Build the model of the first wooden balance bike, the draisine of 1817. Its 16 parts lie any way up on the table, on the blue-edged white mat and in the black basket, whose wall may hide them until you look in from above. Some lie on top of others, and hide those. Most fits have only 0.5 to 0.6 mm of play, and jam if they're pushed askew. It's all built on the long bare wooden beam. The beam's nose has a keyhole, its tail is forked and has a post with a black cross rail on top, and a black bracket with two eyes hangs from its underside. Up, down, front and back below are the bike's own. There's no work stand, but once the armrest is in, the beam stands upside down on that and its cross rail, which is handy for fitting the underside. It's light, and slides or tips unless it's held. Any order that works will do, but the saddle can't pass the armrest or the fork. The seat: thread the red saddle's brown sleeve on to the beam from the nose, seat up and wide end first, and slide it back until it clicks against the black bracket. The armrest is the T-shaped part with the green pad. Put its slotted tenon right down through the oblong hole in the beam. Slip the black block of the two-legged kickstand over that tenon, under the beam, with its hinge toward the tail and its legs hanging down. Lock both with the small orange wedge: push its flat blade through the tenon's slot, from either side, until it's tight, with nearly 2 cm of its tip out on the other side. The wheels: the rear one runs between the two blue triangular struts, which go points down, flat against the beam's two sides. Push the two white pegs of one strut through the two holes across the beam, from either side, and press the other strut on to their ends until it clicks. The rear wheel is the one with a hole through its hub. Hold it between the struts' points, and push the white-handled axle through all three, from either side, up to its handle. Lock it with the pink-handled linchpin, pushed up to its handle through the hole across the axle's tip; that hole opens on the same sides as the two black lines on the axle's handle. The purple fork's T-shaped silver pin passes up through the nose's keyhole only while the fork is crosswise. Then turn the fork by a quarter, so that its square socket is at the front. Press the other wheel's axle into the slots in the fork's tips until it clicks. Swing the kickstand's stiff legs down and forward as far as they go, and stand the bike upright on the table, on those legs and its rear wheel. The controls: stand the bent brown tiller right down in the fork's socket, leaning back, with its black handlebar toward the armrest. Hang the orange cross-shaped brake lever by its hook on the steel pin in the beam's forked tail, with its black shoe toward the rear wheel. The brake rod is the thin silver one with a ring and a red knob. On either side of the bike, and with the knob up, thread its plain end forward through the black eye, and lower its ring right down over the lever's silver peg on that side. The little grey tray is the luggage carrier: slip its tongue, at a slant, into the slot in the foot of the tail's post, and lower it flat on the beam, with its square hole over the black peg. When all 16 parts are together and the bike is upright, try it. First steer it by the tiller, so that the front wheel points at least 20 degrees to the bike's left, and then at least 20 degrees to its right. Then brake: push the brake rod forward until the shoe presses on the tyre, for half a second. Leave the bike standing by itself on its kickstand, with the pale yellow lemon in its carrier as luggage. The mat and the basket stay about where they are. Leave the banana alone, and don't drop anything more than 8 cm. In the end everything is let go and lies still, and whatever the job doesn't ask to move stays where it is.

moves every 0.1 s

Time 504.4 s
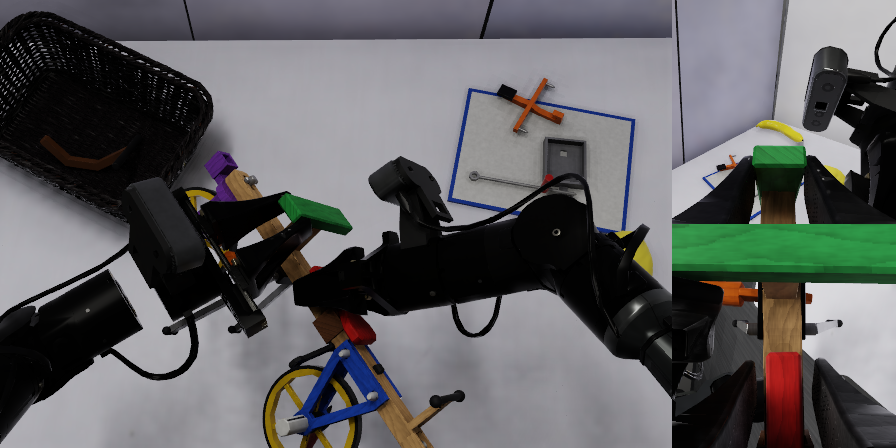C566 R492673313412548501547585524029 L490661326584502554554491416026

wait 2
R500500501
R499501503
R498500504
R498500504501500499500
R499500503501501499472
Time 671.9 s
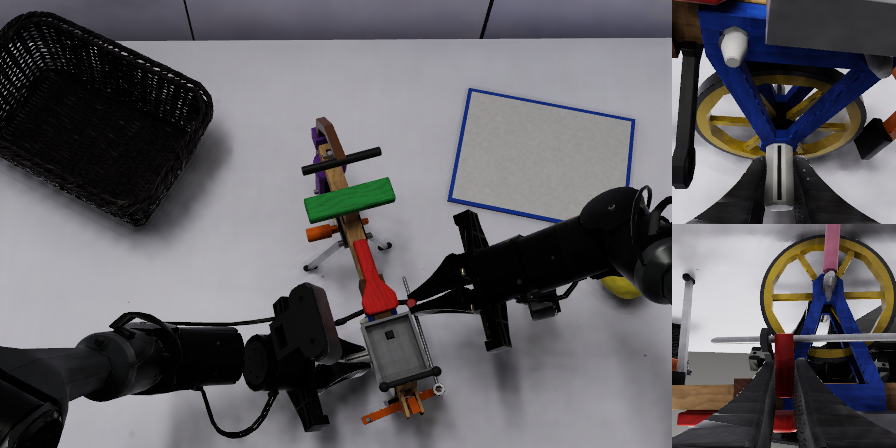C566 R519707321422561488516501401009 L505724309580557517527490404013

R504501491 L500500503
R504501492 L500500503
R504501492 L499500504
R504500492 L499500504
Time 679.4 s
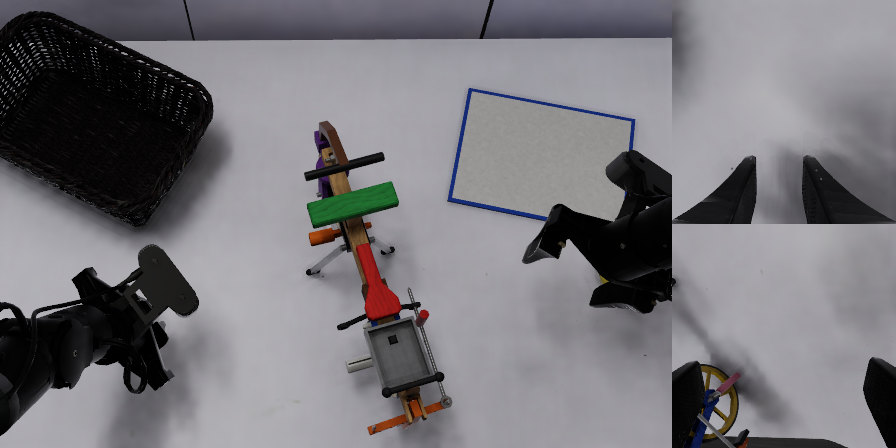C566 R558704328462592507584537461084 L445726322511590542562527426024

R526497514513488488500 L519497465484505490500
R522496513512490490500 L519496471487505490500
R525500514512489489500 L525492473489507487500
R528505514512488487500 L530487474490508484500
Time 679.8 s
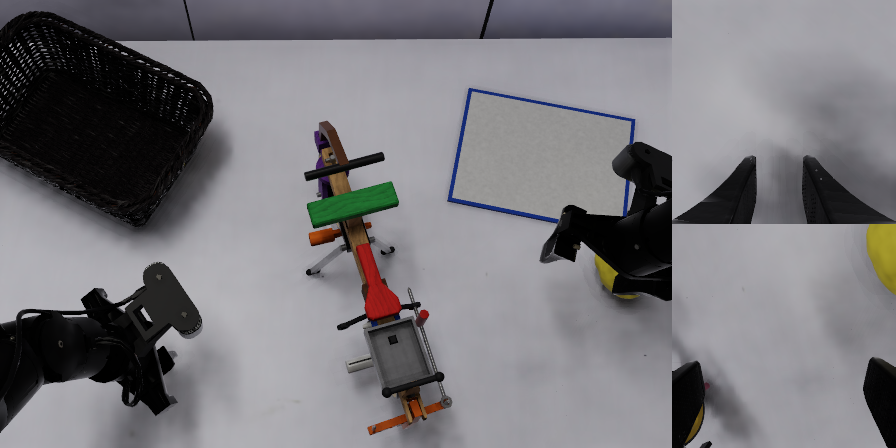C566 R564704331470595511591532475084 L451725313522593530559511420024

R525505513511490489500 L527488479492507486500
R528511513511489487500 L531483480494508485500
R530518513511488486500 L535479481495510483500
R526518510509490488500 L530480484496509485500
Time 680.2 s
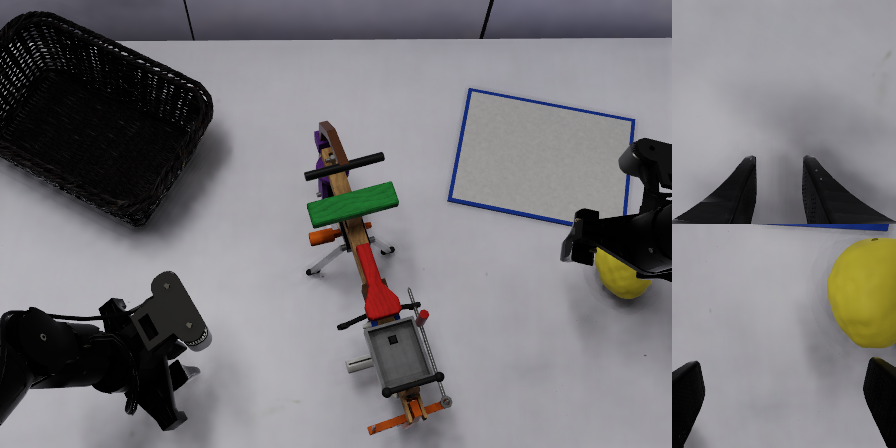C566 R572708334481596519597521491084 L460719307540589521551498414024

R527521510508488487500 L532476486498510483500
R528523510507487486500 L534472487499509481500
R524520509506489488500 L529475489500508484500
R524519508506488488500 L530470491502509483500
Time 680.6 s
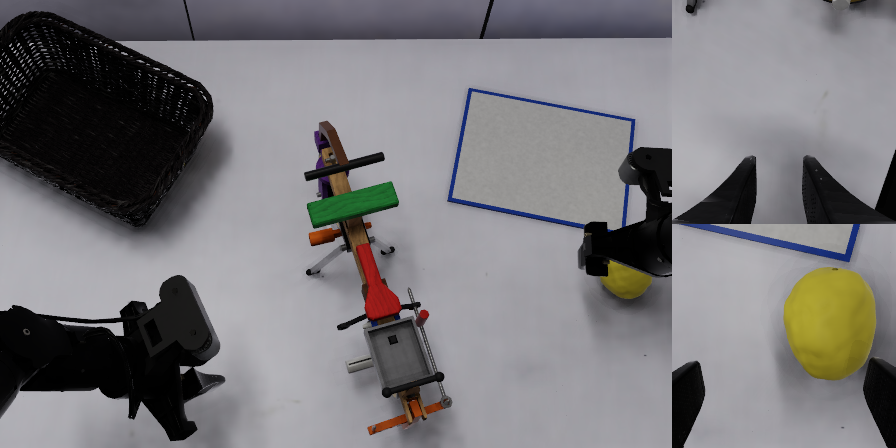C566 R577712336488597522599512502084 L466713304553583519545492411024

R524519508507487488500 L530467492503509482500
R521516507506489490500 L527470493503508483500
R515511505504493493500 L525470494503508484500
R509506503502497496500 L522472495504507485500
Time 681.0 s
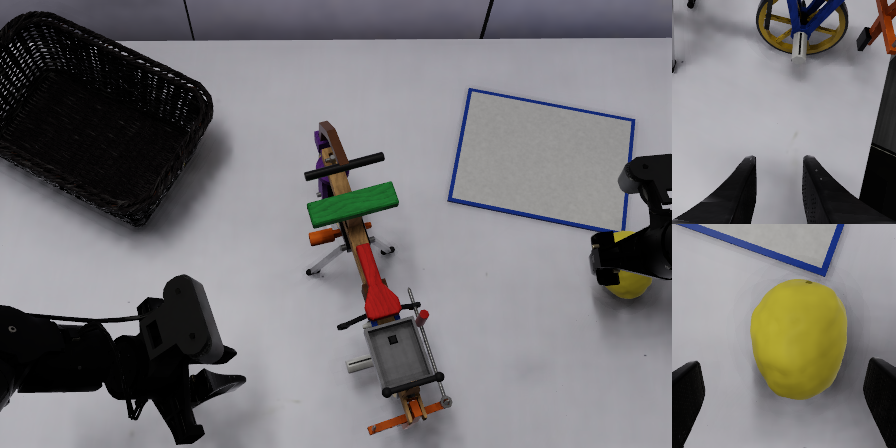C566 R581716337493597525599504512084 L473706303566573518537490408024

R506504502502498497500 L520472495504506486500
R506504501501499497500 L518474495504506488500
R505504501 L514481495502505491500
R504503501 L512483495501504492500
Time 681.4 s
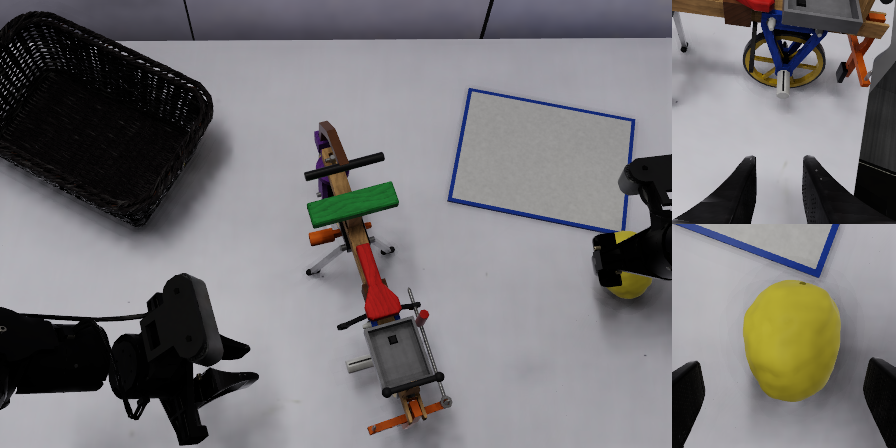C566 R582717337495597525599501513084 L477701302572566518532491406024

R503502501 L511484496501504492500
R501501500 L511483497501504492500
L511483497502504492500
L511483497502504492500
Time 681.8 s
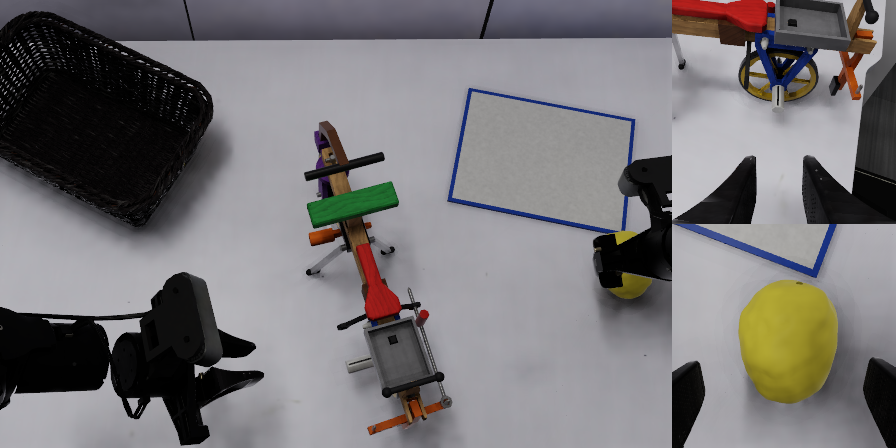C566 R583717337496597526599501513084 L478698302576563518530492405024

L511483496502503492500
L510485496501503493500
L508488496500503494500
L506491496499503495500
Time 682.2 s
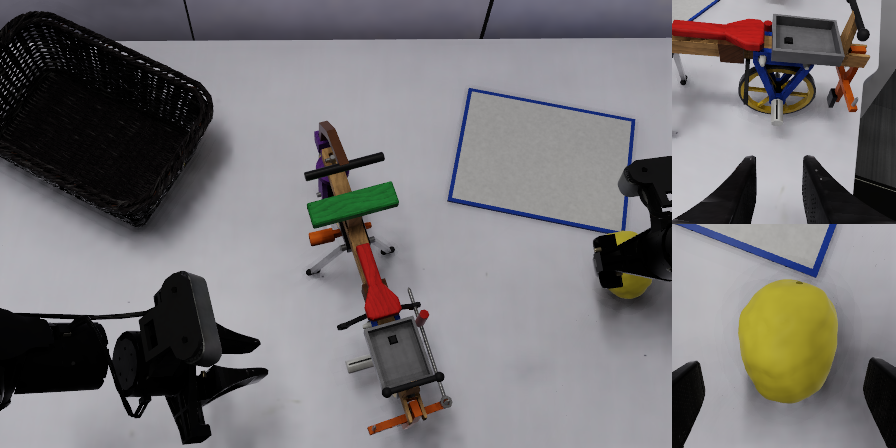C566 R583717337496597526599501513084 L479696302578560519529493404024

L506492495499502496500
L506492496499502496500
L506492496498502496500
L504493497498502497500
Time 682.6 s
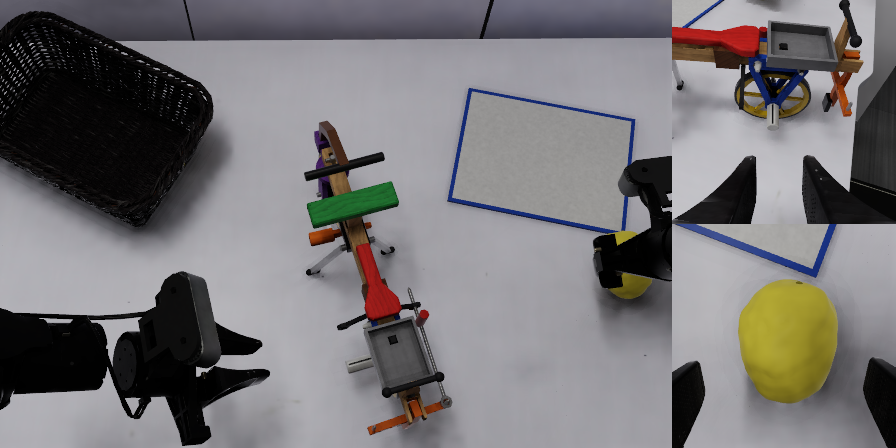C566 R583717337496597526599501513084 L480694302580558517527492404024

L503496498
L501498499
L500500500
hold
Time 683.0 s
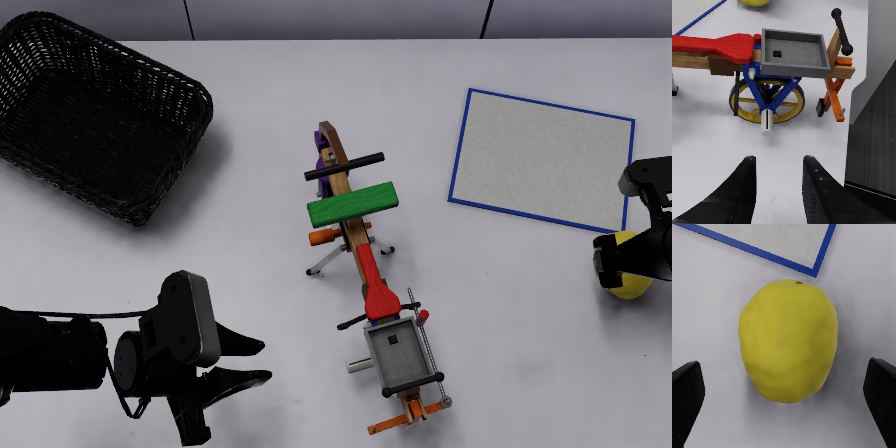C566 R583717337496597526599501513084 L481693301580557517526491404024

hold
hold
hold
R500508505502499501500
R500515508503499501500
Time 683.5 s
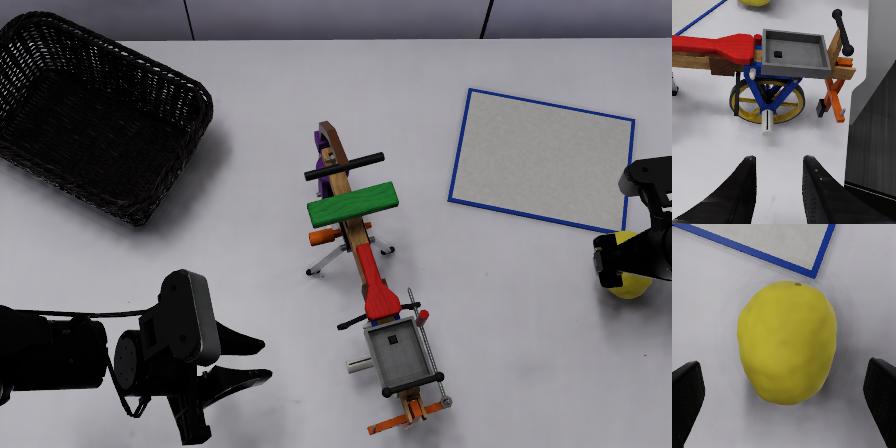C566 R583718338496596527599500513084 L481693301580557516526491404024

R500518510503499501500
R498518508
R497515506
R497513504
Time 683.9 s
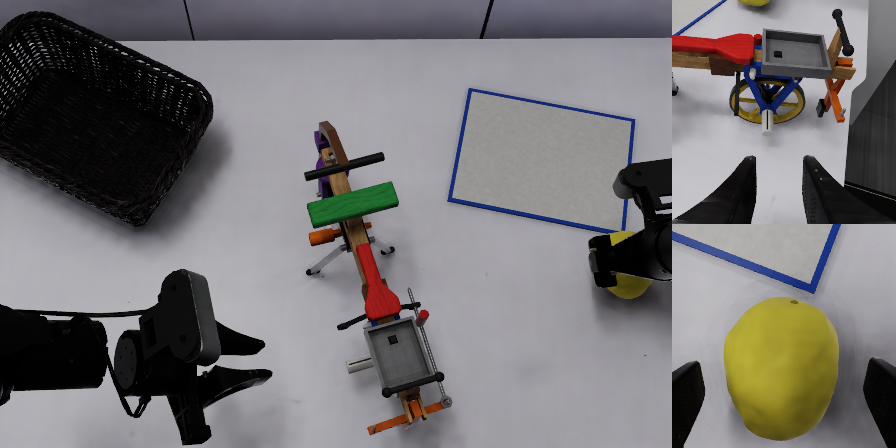C566 R583723340496596528599500514084 L481693301580557516526491404024

R497511503
R497509503
R496509503
R496509503
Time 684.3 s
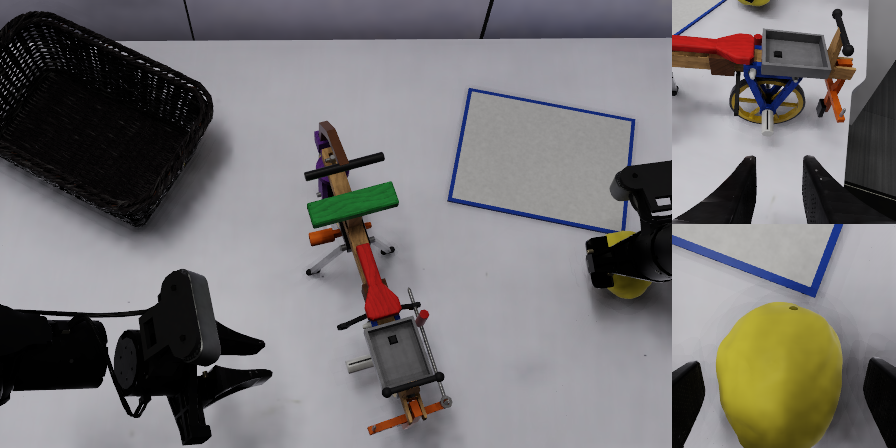C566 R584726341496596528599500514084 L481693301580557516526491404024

R496509503
R496506502500499500460
R496504501500499500460
R496502501500499500460
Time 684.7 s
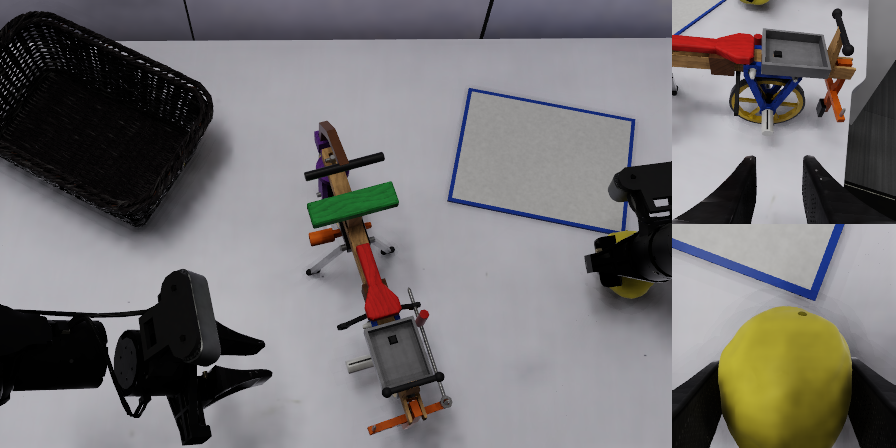C566 R584727341496596528599500513060 L481694301580557516526491404024

R496502501500499501460
R496502501500499501460
R496502501500499500460
R497501501500499500460
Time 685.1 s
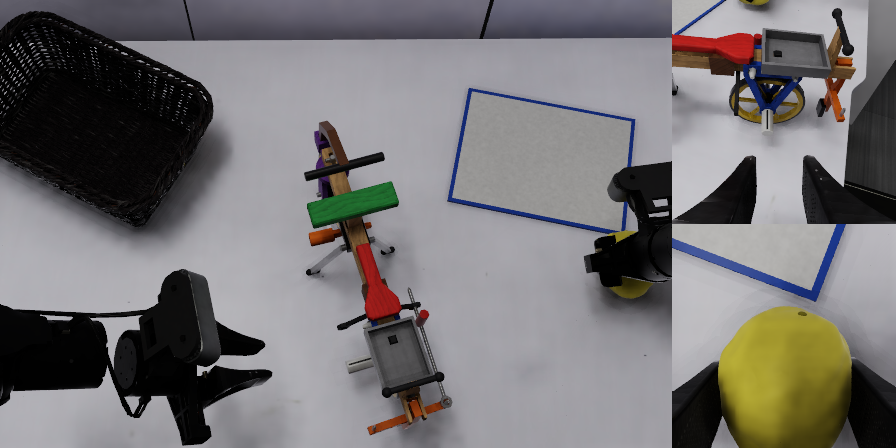C566 R583727342496596528599500514060 L481694301580557516526491404024

R497501500
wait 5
R500490500
R501479500
R491466500
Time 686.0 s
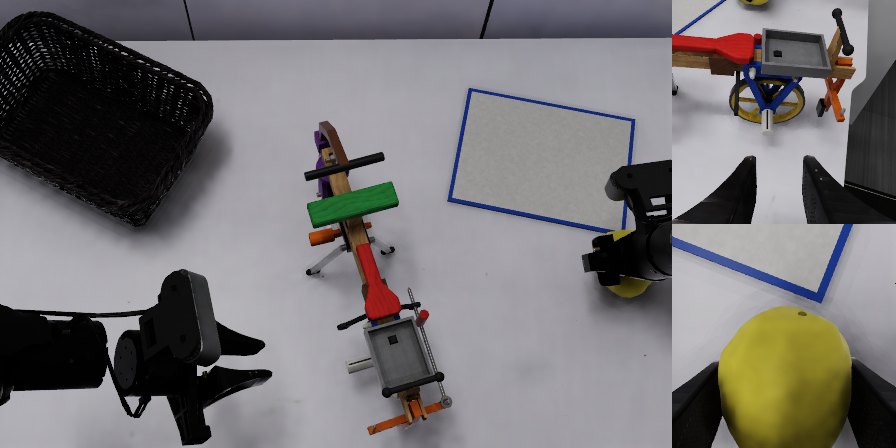C566 R582726342495596528599501515060 L481694301580557516526491404024

R481454501501499500490
R470457501501498500490
R465465500500497500490
R463472498
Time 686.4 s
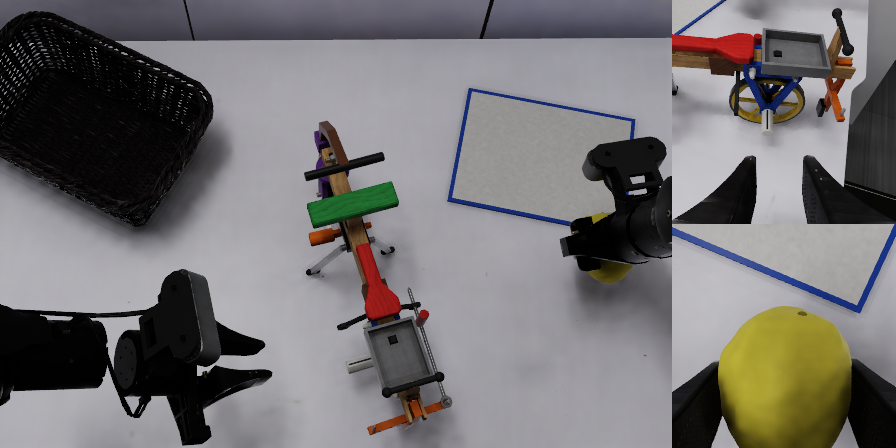C566 R570715342493596526598502518060 L481694301580557516526491404024

R476480498
R477479496500499500490
R474477495
R467473494501499500490
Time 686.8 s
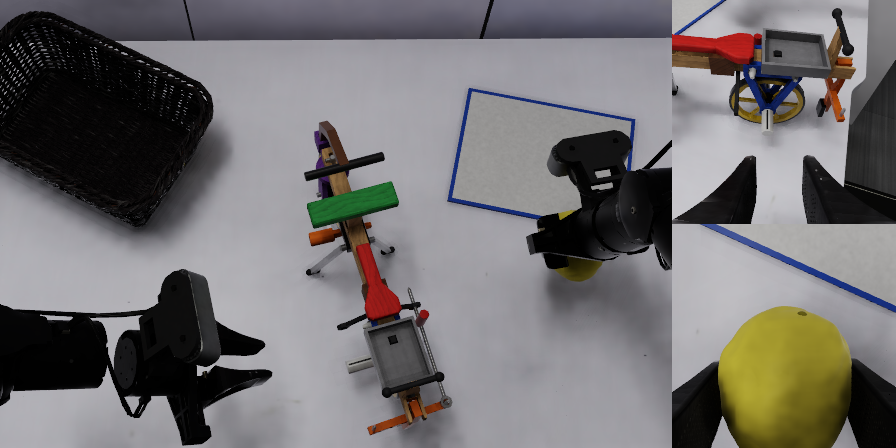C566 R562711341492596525598503520060 L481694301580557516526491404024

R476478496
R477478494501499500490
R475476491
R469472489501499499490
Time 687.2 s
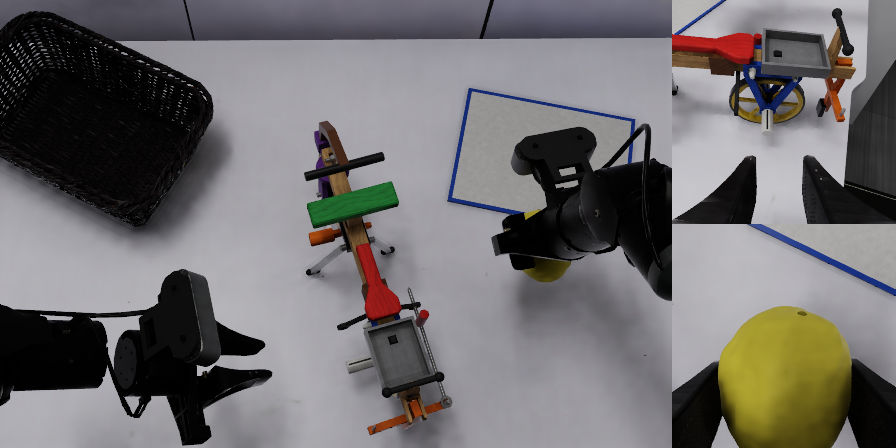C566 R550705338491597524597503522060 L481694301580557516526491404024

R478477492
R480477490
R478476487501500499490
R472472484
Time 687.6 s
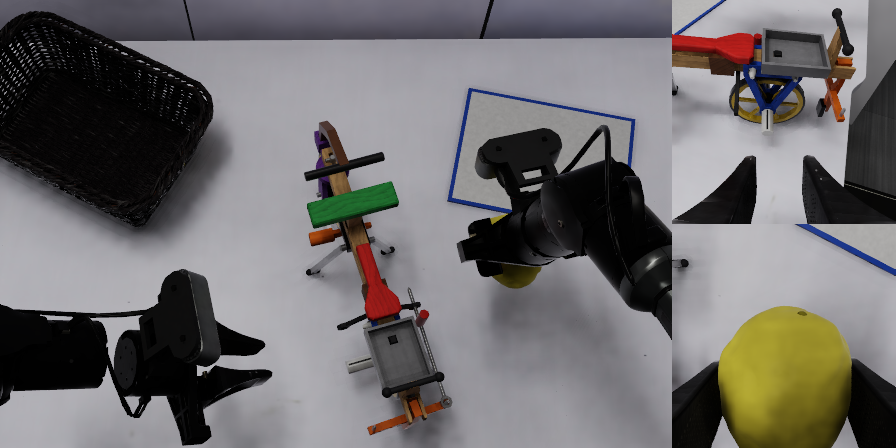C566 R541700334492597524597503524060 L481694301580557516526491404024

R480477489
R481477487502500500490
R480475485
R475471481
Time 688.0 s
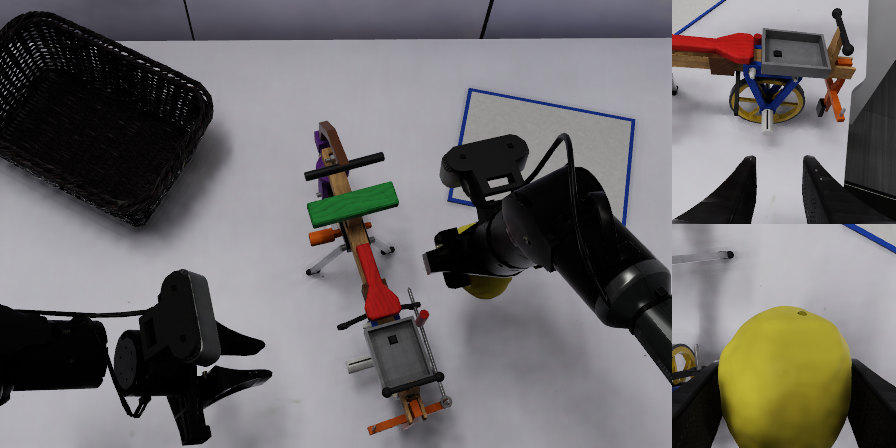C566 R532695329491597524597503525060 L481694301580557516526491404024

R483476486
R483479483502500499490
R481481479
R477480475
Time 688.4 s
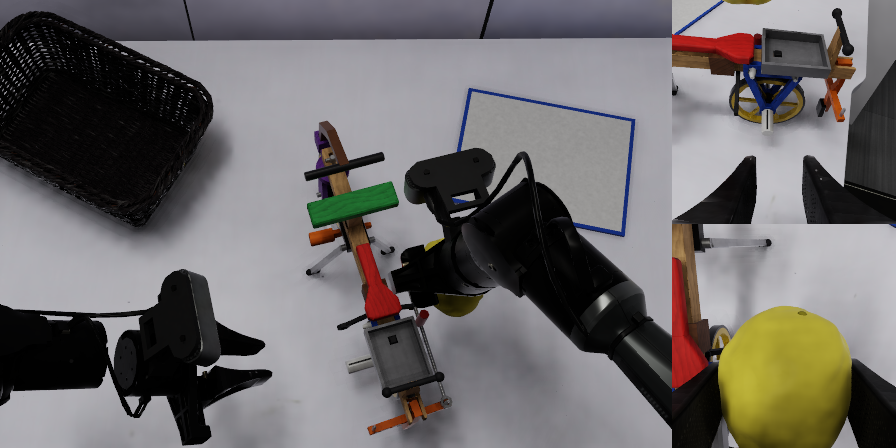C566 R525692324492597524596502526060 L481694301580557516526491404024

R484483482
R487486484503501500490
R489489485
R489490484
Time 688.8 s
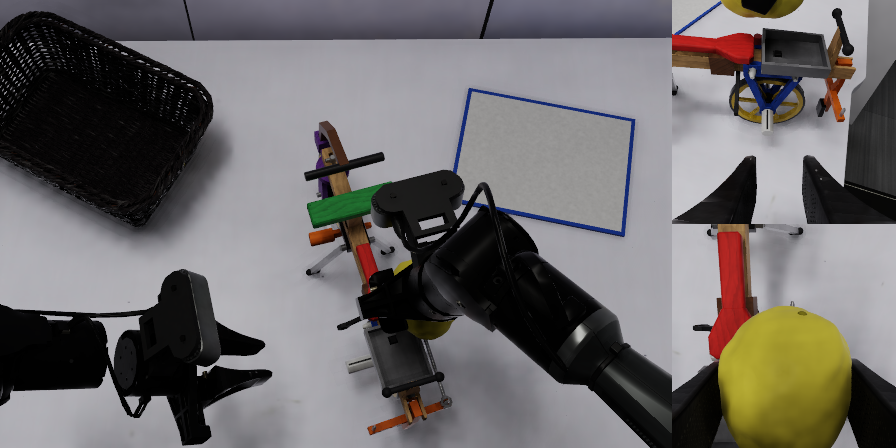C566 R518690318491596525596502527060 L481694301580557516526491404024

R491491485502500500490
R496493489
R498493491
R500494492
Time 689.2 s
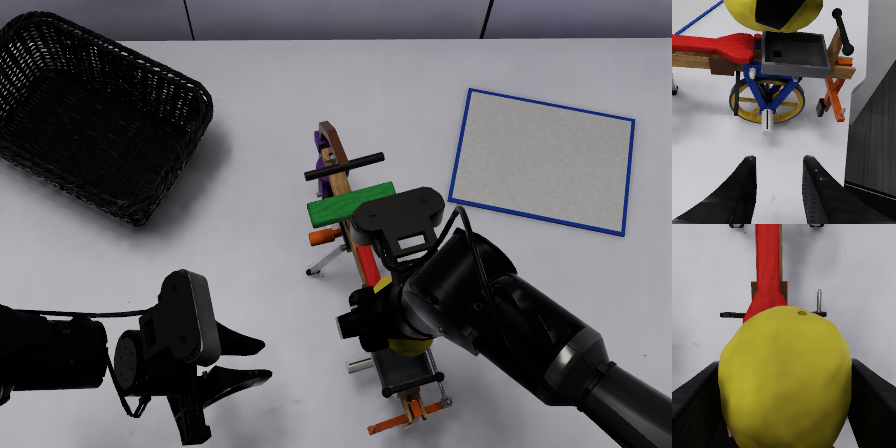C566 R514689314490596525596502528060 L481694301580557516526491404024

R501494492
R501494493
R501494493
R501494493
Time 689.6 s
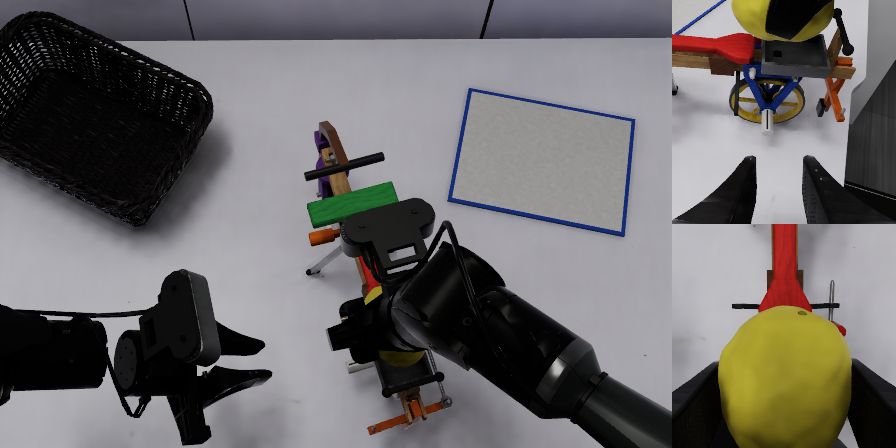C566 R512689311490596525596502528060 L481694301580557516526491404024

R502494495
R504494498
R506494500
R507494500
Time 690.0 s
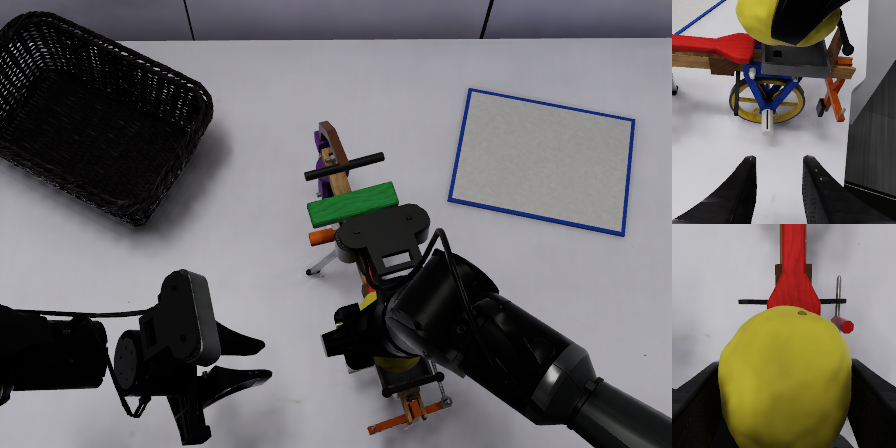C566 R511689310490596525596502528060 L481694301580557516526491404024

R507494501
R506495500
R503497500
R502498500
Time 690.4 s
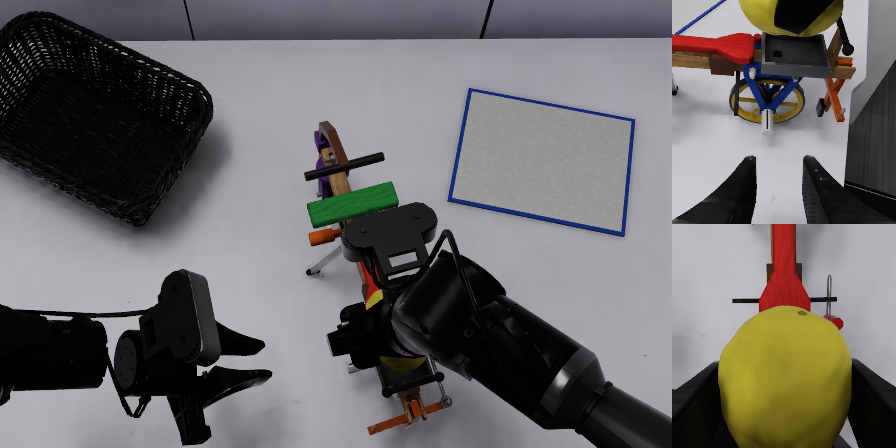C566 R513688310491596526596501527060 L481694301580557516526491404024

hold
hold
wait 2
R500506499
R500510499499499501490
